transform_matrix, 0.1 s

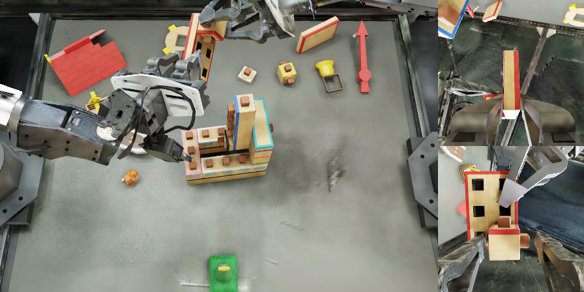R 151 23 312, 6 90 -43, -22 43 87, 54. L 116 57 280, 81 -44 -38, 31 88 -36, 15. Camera -267 12 839, 38 0 -92, 1 -100 0
right matrix: -0.974 -0.220 0.061 0.151 -0.042 0.434 0.900 0.023 -0.225 0.874 -0.431 0.312; gripper: 0.054
left matrix: -0.495 0.309 0.812 0.116 -0.171 0.882 -0.439 0.057 -0.852 -0.356 -0.384 0.280; gripper: 0.015

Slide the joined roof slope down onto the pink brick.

right matrix: -0.975 -0.213 0.065 0.151 -0.035 0.439 0.898 0.009 -0.220 0.873 -0.435 0.315
left matrix: -0.494 0.314 0.811 0.116 -0.171 0.879 -0.444 0.056 -0.852 -0.358 -0.381 0.280; gripper: 0.000
